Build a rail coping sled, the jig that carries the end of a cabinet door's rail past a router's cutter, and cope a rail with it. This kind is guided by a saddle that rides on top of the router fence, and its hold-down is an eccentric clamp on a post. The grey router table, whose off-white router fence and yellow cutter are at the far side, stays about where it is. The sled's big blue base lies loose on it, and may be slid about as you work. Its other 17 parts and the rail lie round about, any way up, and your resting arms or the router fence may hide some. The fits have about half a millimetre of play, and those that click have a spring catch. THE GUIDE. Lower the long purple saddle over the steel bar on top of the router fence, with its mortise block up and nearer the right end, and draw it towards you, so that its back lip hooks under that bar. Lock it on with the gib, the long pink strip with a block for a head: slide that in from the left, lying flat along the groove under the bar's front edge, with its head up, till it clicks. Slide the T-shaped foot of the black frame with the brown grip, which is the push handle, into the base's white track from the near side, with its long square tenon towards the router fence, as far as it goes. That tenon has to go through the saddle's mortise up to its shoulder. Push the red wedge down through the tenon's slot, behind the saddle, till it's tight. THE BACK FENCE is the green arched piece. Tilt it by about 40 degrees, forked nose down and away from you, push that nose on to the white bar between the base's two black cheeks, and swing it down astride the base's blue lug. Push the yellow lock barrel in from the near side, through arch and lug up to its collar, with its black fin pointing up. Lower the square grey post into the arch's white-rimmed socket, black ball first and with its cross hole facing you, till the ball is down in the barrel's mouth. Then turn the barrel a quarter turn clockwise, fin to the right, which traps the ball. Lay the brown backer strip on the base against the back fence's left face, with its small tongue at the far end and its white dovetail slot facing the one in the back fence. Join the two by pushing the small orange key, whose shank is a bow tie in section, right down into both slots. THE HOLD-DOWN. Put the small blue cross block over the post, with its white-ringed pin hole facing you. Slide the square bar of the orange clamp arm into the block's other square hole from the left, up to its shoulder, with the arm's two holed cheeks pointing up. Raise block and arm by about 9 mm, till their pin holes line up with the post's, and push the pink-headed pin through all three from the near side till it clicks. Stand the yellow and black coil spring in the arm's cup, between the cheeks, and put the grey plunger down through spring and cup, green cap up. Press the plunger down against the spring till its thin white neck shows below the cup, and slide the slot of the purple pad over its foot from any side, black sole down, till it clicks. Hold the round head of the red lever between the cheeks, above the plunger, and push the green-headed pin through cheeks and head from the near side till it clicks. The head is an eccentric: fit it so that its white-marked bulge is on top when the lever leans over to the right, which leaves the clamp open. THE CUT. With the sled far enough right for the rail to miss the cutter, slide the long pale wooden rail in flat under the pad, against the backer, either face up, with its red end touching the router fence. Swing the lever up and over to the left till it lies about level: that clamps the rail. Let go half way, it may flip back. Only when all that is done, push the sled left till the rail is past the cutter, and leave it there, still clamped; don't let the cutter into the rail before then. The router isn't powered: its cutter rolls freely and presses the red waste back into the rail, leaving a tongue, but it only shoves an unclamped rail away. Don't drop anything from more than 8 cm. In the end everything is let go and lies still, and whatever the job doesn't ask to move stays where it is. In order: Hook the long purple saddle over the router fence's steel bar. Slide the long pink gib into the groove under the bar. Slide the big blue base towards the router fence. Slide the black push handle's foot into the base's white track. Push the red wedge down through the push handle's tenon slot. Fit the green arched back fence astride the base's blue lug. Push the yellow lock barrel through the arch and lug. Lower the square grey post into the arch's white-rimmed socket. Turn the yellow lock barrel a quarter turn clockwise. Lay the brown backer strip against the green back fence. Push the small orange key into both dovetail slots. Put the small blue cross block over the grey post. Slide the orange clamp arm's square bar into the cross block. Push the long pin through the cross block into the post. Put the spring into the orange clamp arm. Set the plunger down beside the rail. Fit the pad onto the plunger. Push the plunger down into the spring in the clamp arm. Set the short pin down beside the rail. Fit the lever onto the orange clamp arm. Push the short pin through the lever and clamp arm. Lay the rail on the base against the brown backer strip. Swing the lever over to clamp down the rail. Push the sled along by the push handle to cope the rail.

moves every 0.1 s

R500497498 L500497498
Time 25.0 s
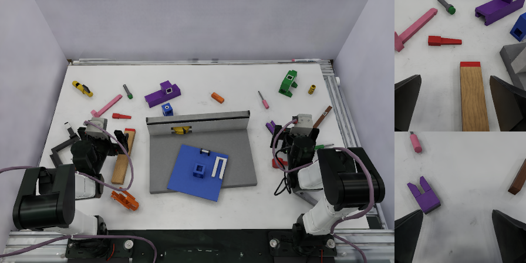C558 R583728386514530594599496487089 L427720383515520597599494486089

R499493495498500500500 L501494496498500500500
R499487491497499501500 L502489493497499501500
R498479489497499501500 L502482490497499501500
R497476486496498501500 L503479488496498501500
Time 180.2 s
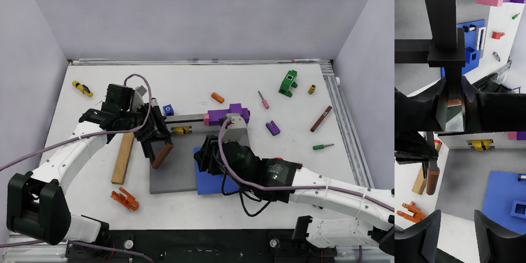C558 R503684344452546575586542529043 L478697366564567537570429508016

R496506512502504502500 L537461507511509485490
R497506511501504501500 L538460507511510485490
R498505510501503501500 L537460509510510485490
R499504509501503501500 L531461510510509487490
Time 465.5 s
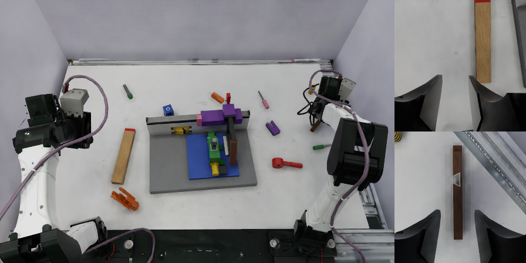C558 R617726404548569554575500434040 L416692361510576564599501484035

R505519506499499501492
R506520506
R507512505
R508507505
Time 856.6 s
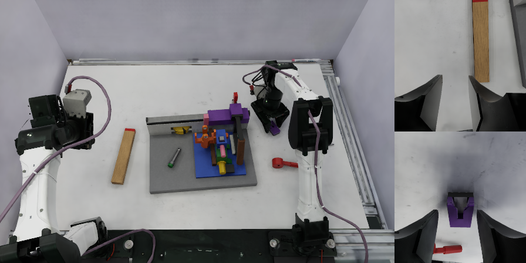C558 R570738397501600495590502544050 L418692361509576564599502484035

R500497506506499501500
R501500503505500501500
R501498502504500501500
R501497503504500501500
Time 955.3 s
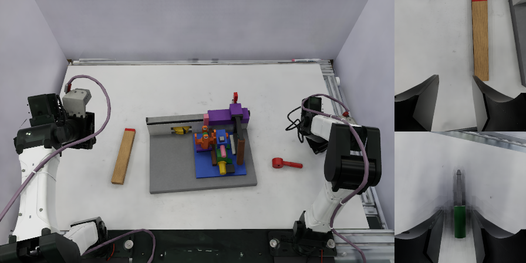C558 R614737378568571516522502402036 L418691360510577563599501483044

R500503497
R499503497498498500500
R499503497498498500500
R499503497498498500500
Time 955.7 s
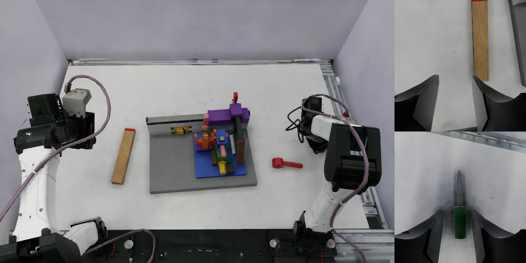C558 R615737378568571517522502402036 L418691360510577563599501483044

R499503497498498500500
R499503496498498500500
R499502496497498500500
R499502497497498500500
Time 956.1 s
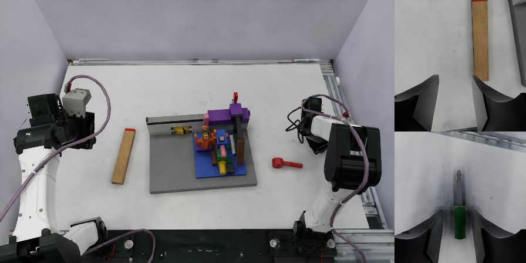C558 R615737378568571517522502402036 L418691360510577563599501483044

R499501497498498500500
R499501497498498500500
R499502497498498500500
R499502497498498500500
R499502497
R499501497498498500500
R499502497498498500500
R499501497
R499501497
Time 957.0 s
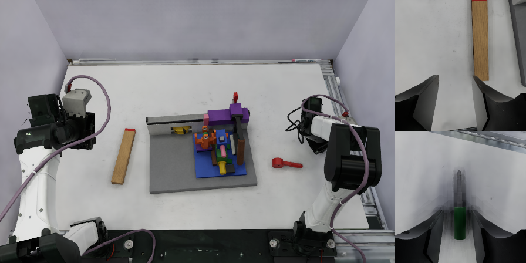C558 R615737378569571517523502403036 L418691360510577563599501483044

R499501497
R499501497
R499501497
R499501497
R499501497
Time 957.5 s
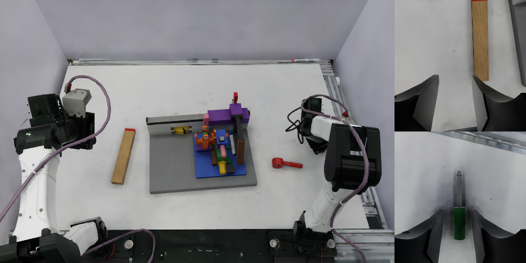C558 R615737378569570517523501403036 L418691360510577563599501483044

R499501497499500501464
R498501498499500501464
R498501499499500501477
R497501500500500502487
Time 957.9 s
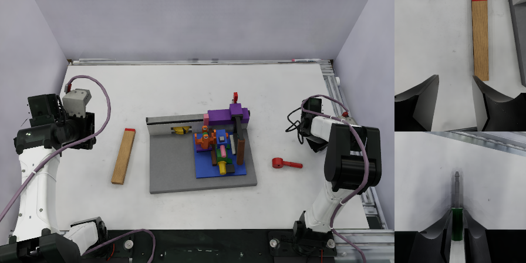C558 R615737377569570517523500403013 L418691360510577563599501483044

R497501500500500502487
R497501500500500502487
R497501500
R497501500
R497501500
R497501499
R497501499
R497501500
R497501499
R497501499
R497501499
R497501500
R497501500
R497501499
R497501499
R497501499
R497501499
R497501499
R498501499
R498501500
R498501500
R498501500
R498501500
R498501500
R498501500
R498501500
hold
R499490500
R499479500
R495465500500499500490
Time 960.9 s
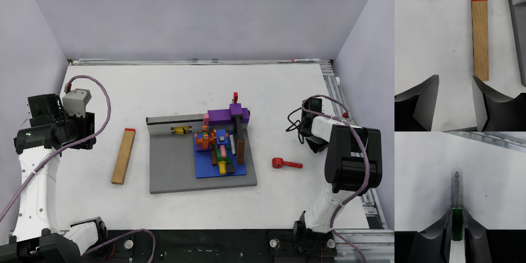C558 R614737375567573515524498403014 L418691360510577563599501483044

R493453502501498498490
R482439506504494496490
R472431506506490495490
R459431502505487495490
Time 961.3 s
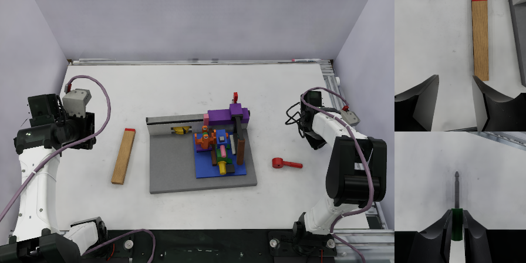C558 R606724374564574519531498405014 L418691360510577563599501483044

R454433498504486496490
R452437495503485496490
R451440493503485495490
R449443491503485495490
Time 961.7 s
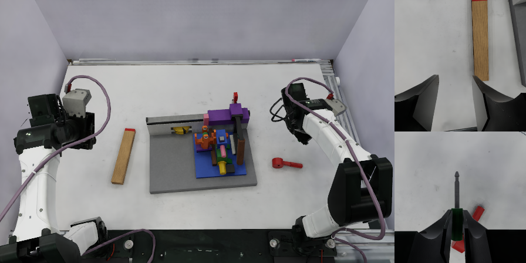C558 R588708371559575532549499413013 L418691360510577563599501483044

R448444491503485495490
R455451492504487495490
R463456493505489494490
R469461494505491494490
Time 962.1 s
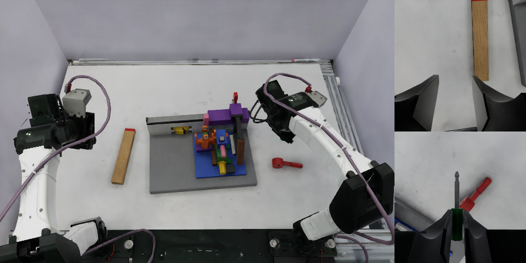C558 R571697367551576540563498423014 L418691360510577563599501483044

R481467499506495494490
R479468502508494494490
R477471503507493494490
R468469503508490494490
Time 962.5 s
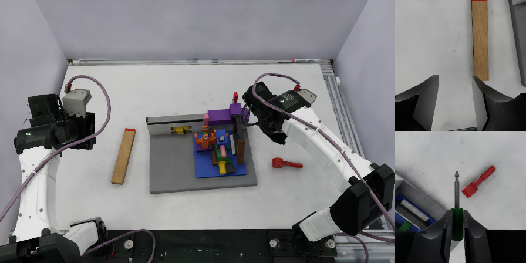C558 R561691364547576545571499429014 L418691360510577563599501483044

R474473506508493494490
R474476506508493494490
R473479505507493494490
R465476505508490495490
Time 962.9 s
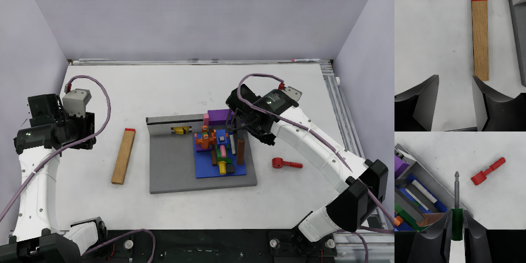C558 R551688361542576550578498437014 L418691360510577563599501483044

R471478507509492495490
R471480506509492496490
R470482506509491496490
R461482506509489496490
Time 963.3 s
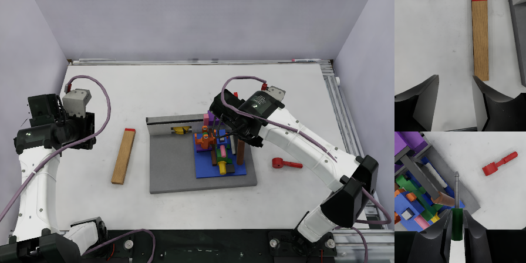C558 R540685359536576554584498446014 L418691360510577563599501483044

R467484508510491496490
R466486508510491497490
R466488507510491497490
R458487507510489498490
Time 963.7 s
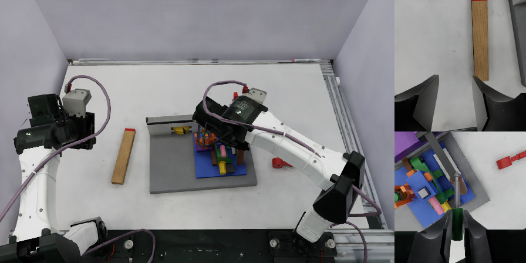C558 R529685356530576558590498456014 L418691360510577563599501483044

R464487508510491498490
R464491508510490498490
R462493508510490498490
R454494507511487499490
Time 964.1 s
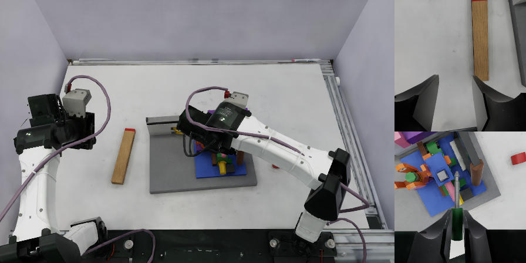C558 R519686353525576561594497465014 L418691360510577563599501483044

R459493510511489500490
R459496510511489500490
R457496511511489501490
R449498509511487502490
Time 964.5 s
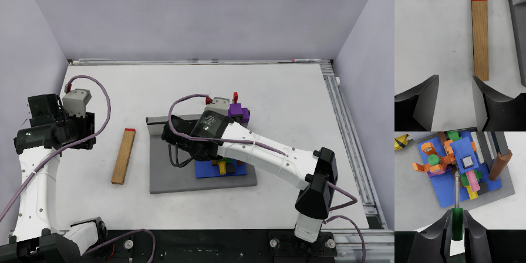C558 R509690351519575563597496475014 L418691360510577563599501483044

R456497510511488502490
R456499509511488502490
R455500509511488502490
R448504507511487502490
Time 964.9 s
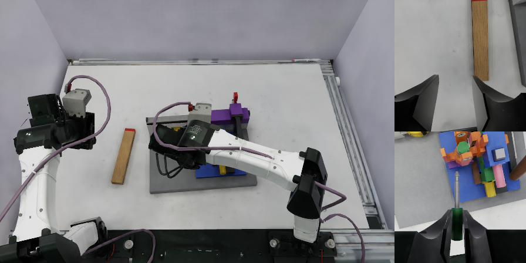C558 R499694349511575565599497487014 L418691360510577563599501483044

R455502508510489502490
R454503508510489503490
R453502508510489504490
R447505506510487505490
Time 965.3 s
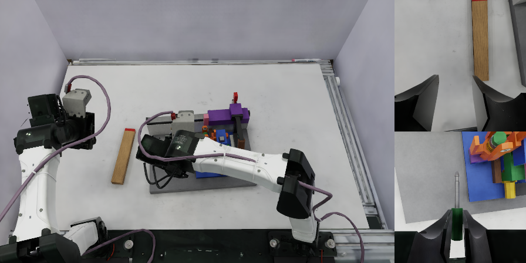C558 R489699348505574567600496497014 L418691360510577563599501483044

R454503506509489505490
R453506505509489505490
R452507505509489505490
R447513504508488505490
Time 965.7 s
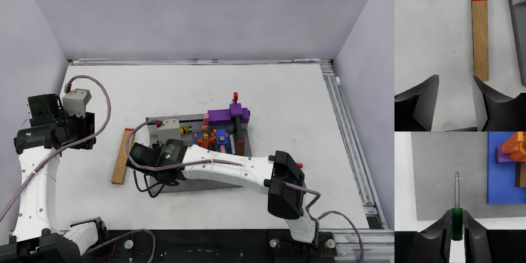C558 R480705347498573568600496507014 L418691360510577563599501483044

R455509503508490504490
R453509503508490505490
R452506504508490507490
R450506504508489507490
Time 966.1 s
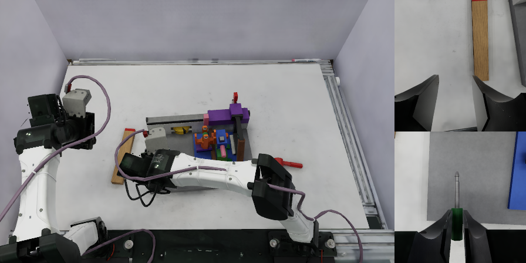C558 R471713345493573568599495516014 L418691360510577563599501483044

R447512502507488507490
R446515501507488506490
R452509502507490507490
R452509502508490507490
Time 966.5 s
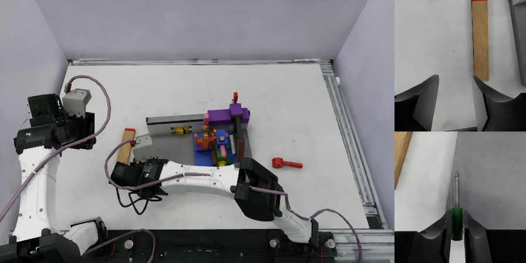C558 R462722343486574566597495525014 L418691360510577563599501483044

R453510502508490508490
R459503504508492508490
R460505504507493508490
R462504504507494507490
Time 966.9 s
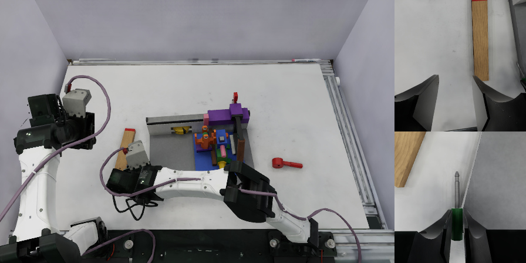C558 R457728342482574565595495532014 L418691360510577563599501483044

R464500505507495508490
R468502505507496507490
R473501504507497507490
R475500505507497507490
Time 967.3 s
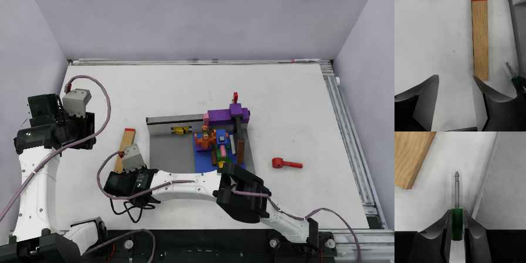C558 R453733341479573565594497535013 L418691360510577563599501483044

R477498505507498507490
R480499505507498506490
R483501505507499505490
R485504505507499504490
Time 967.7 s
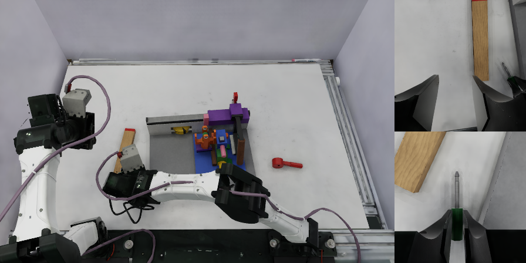C558 R450734342476572565594499535014 L418691360510577563599501483044

R487506504506499503490
R489507504506499503490
R490508504506499502490
R490506504506499502490
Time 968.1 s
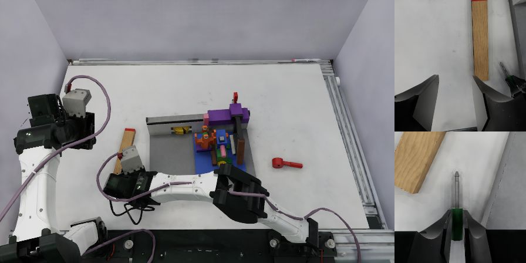C558 R450736342476572565593500536014 L418691360510577563599501483044

R489503504506499502490
R489501504506499503490
R489499504506499503490
R489499504506499503490
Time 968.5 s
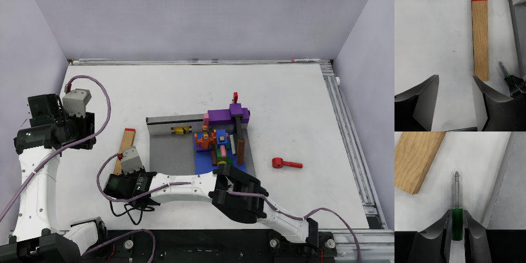C558 R450736342475572565593500536014 L418691360510577563599501483044

R490499504506499502490
R490499504506499502490
R490499504506499502490
R490499504506499502490
R490499504506499502490
R491499504506499502490
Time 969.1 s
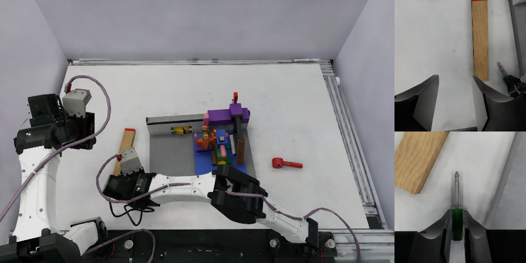C558 R449737341474571565593500537014 L418691360510577563599501483044

R493497505505500502490
R496494506504501502490
R498495506503502502490
R499495506503502501490
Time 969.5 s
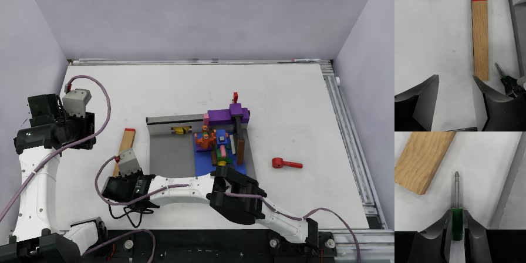C558 R447737341473570566592500538014 L418691360510577563599501483044

R500495506503502501490
R500495506503502501490
R500495505503502501490
R500495505503502501490
R500496505503502501490
R500496505503502501490
R500496505503502501490
R500496505503502501490
R500496505503502501490
R500497504
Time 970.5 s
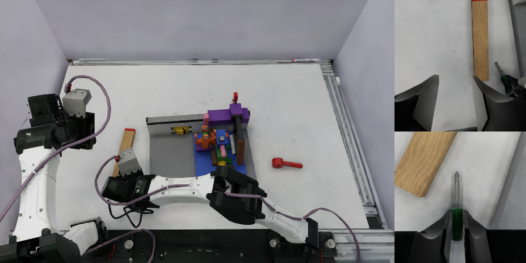C558 R447737342473569567593500537014 L418691360510577563599501483044

R500500503
R500503503
R500504502
R501508502
